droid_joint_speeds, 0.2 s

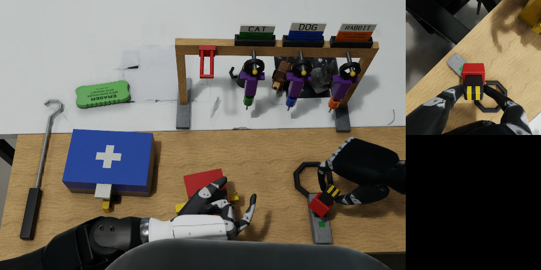R joints -42 -62 43 -16 -8 -5 30, 375 -187 126, -18 17 -97, 63 78 2, 23, tips 7 106 157, 7 151 174, 0 109 113, -18 110 112, -34 114 112. L joints -32 36 -50 -29 137 -9 20, 352 -16 180, 85 -51 -16, -50 -86 10, 49, tips 15 84 168, 17 154 175, 13 100 115, 31 105 113, 47 106 109. Camera 103 25 872, 45 3 -89, 7 -100 0

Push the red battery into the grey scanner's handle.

[-0.32, 0.26, -0.01, 0.43, 0.66, -0.17, 0.28, 1.00, 0.000, 0.000, 0.000, 0.000, 0.000, 0.000, 0.000, 0.000, 0.000, 0.000, 0.000, 0.000, 0.000, 0.000, 0.000, -0.36, -0.25, -0.30, -0.03, 0.50, -0.39, -0.07, 0.41, 0.000, 0.000, 0.000, 0.000, 0.000, 0.000, 0.000, 0.000, 0.000, 0.000, 0.000, 0.000, 0.000, 0.000, 0.000]
